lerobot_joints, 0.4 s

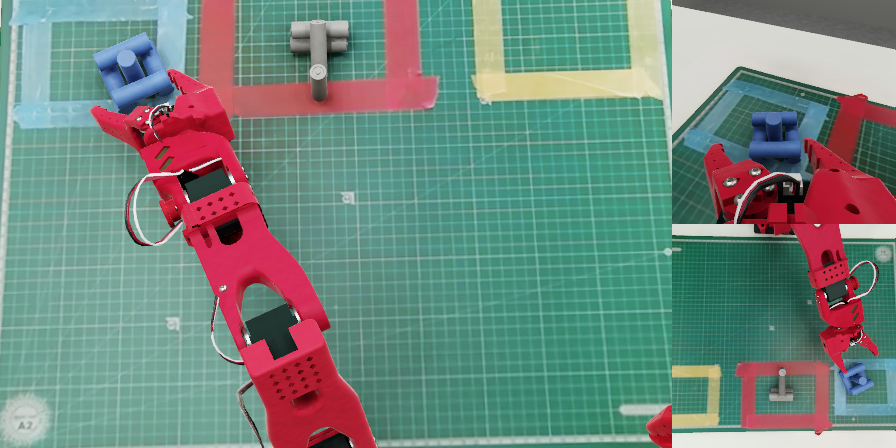R joints -25 31 -2 3 92, 327 160 68, 77 36 -52, 41 -91 -1, 59. Camera -10 1 871, 26 1 -96, 0 -100 -1
{"j1.pos": -24.8, "j2.pos": 30.5, "j3.pos": -1.8, "j4.pos": 3.0, "j5.pos": 92.1, "grip.pos": 52}

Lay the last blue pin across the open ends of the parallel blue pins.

{"j1.pos": -24.2, "j2.pos": -2.1, "j3.pos": 32.6, "j4.pos": 2.5, "j5.pos": 92.3, "grip.pos": 52}
